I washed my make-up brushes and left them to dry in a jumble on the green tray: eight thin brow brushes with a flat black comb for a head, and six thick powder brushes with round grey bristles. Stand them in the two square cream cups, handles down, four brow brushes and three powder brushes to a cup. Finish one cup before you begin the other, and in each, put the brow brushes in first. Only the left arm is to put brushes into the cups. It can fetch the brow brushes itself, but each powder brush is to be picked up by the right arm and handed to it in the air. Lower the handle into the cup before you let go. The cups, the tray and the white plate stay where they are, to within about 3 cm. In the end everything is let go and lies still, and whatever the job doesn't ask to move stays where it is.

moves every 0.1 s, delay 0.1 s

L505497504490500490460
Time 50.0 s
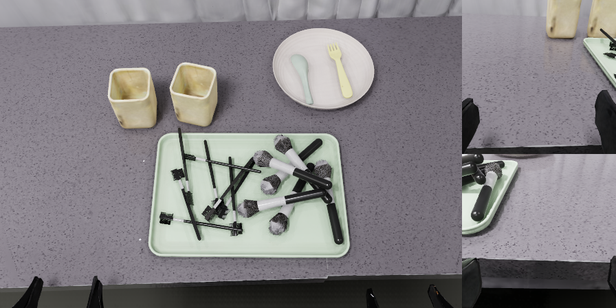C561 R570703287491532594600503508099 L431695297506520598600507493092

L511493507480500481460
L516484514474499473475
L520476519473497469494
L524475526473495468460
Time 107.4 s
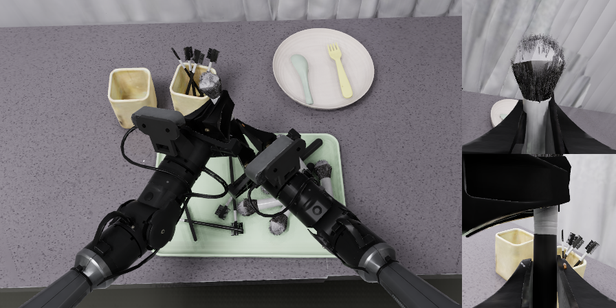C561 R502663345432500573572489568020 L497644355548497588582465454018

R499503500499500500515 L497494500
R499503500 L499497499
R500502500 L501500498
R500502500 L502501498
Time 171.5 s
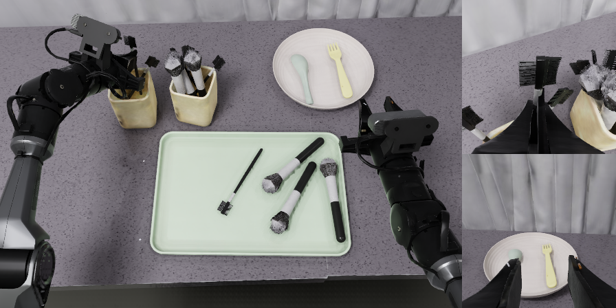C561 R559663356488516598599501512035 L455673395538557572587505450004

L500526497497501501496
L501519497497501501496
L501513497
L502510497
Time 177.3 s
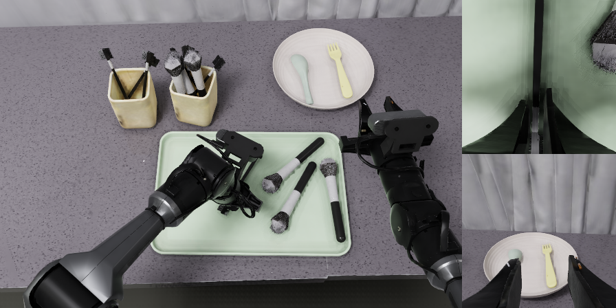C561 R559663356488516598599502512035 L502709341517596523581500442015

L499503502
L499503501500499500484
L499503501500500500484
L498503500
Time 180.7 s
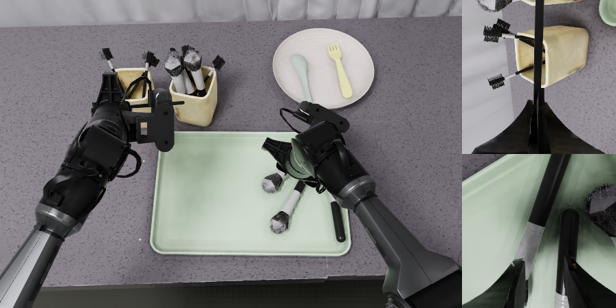C561 R529695345498595530588516455029 L450662363485562577472571436004

R511500488495501495500 L479462527513518537496
R508499491496501497500 L482463528513517537496
R505499495 L487465531512517538496
R503498497 L490467532511517538496
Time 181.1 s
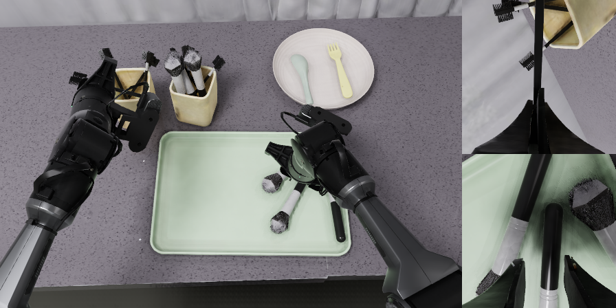C561 R530695343501596526588512454029 L444657370479551583439559448004

R502498498 L494469534510517538496
R501498499 L497470534509517538496
L502473536509517539496
L505475537509517539496
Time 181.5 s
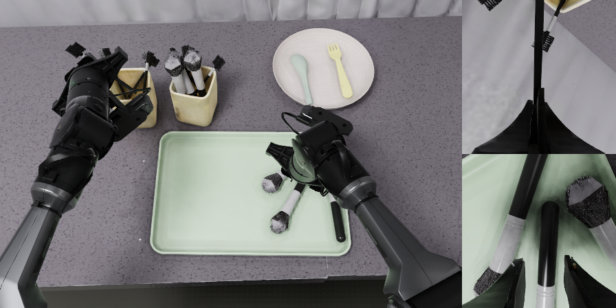C561 R531695342501596526588512454029 L440655381477540589412530464004

L507477532508515533496
L508478527508513527496
L507477517507509518496
L506475511507507512496
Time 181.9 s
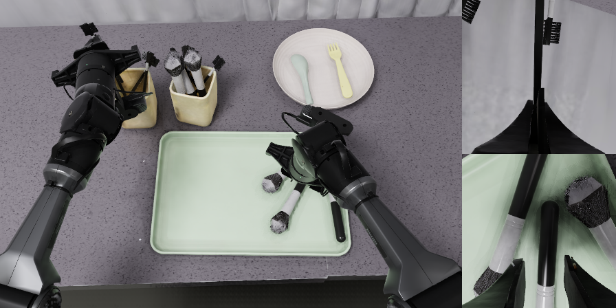C561 R531695342501596526588512454029 L441657390480532593402502479004

L504474505507504507496
L503473502507503504496
L502473500507502503496
L502473500507502502496
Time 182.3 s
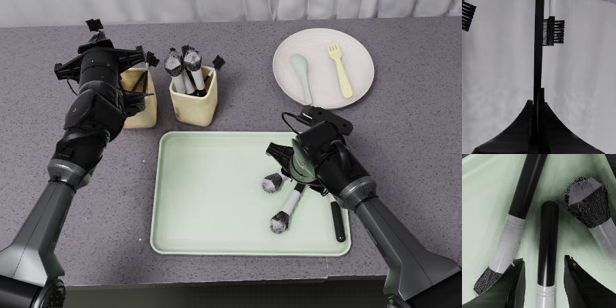C561 R531695342501596526588512454029 L442657392481531593402498481004

L502473500507502502496
L502473500507502502496
L501477499506502502496
L501484498504501501496
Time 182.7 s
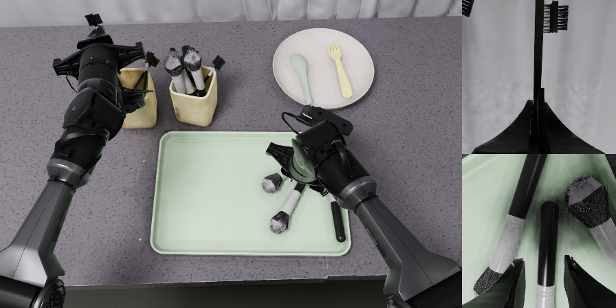C561 R531695342501596526588512454029 L442653393482527594402497482004

L500489498
L499492498
L500495498
L500498499
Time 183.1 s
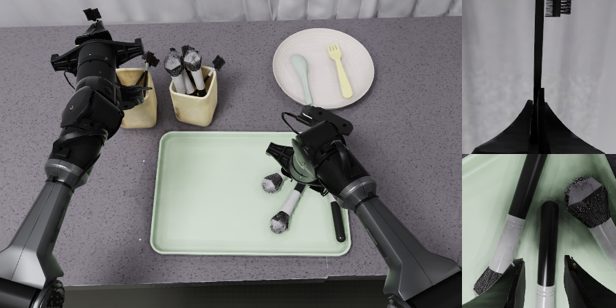C561 R531695342501596526588512454029 L442650392482525595402497482004

hold
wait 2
R501507501 L502516502497501501496
R501515502 L503531503495501501496
R501520503 L504547505493501501496
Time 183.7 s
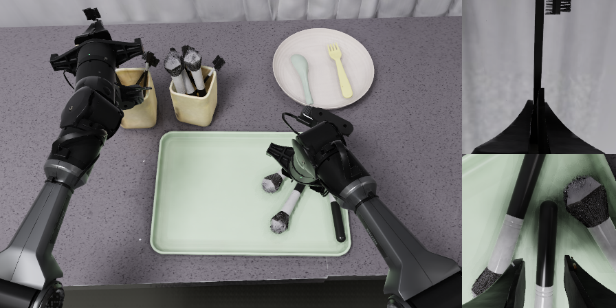C561 R531696342501597526588511454029 L442652392483526595402496483004

R499522505 L504558506491500501496
R499521505 L504561506490500501496
R499521505 L504561506490500501496
R499516504 L504553504492500501496
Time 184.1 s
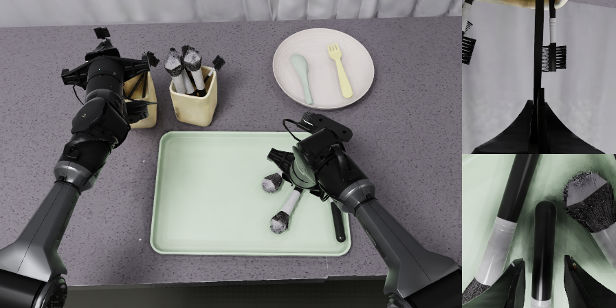C561 R531701342501596527588512454029 L443667393483533593401494484004

R499511504 L503546503493499501496
R499508503 L502535501494499500496
R499507503 L501527500495499500496
R499507503 L500520499496498500496
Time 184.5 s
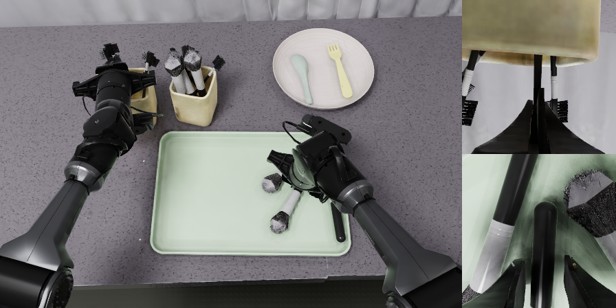C561 R531702343501596527588512454029 L444677394484537592401493485004

R499507502 L499516499497498500496
R499506502 L498514499497498501496
R500503501 L498514499496498501496
R500501500499500500471 L498514498496498501518
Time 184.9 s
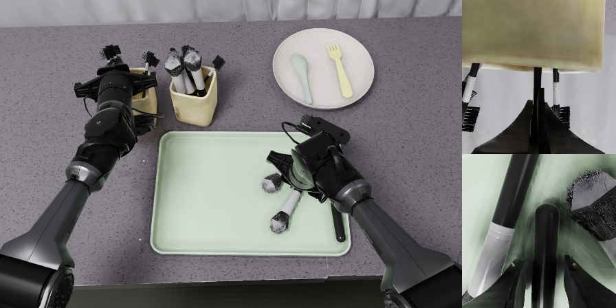C561 R531703343501596527588512454029 L444677394484536592401493486004

R500502500499500500471 L498514498496498501518
R499501500500500500483 L498511498497498500512
R499501500500500500483 L497509498498498500500
R499501500500500500483 L497506499
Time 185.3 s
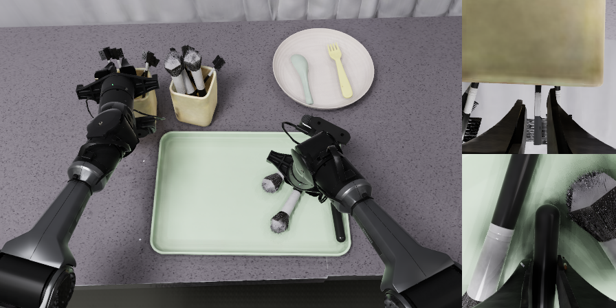C561 R531704343501596526588512454017 L444680394483539591401492485021

L497503499
hold
R500495500 L500498495
R500490500 L501496491
